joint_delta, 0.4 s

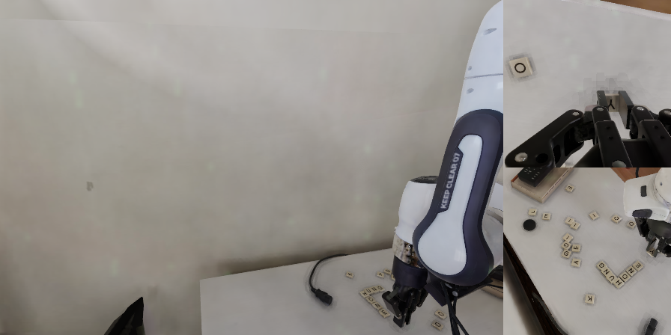R joints 4 37 0 -146 -2 182 6, 394 38 34, -2 0 -100, -3 100 1, 18. Camera 113 523 545, 89 -34 -30, -36 -93 0

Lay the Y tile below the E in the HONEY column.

R505541496532507523510482
